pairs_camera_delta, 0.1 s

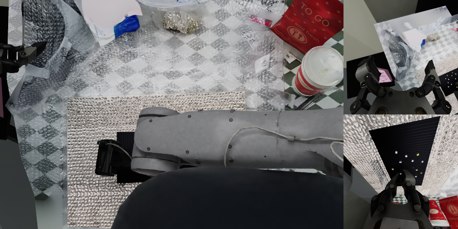R -21 100 978, -1 23 97, 9 -97 23, 4. L -288 -151 838, 28 -64 72, 94 35 -5, 121. Camera 1024, 0 -20 -98

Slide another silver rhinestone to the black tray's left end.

R: position x=-1 y=-2 z=-1 rotation rx=+0.1 ry=-0.1 rz=+0.1 grip=-2
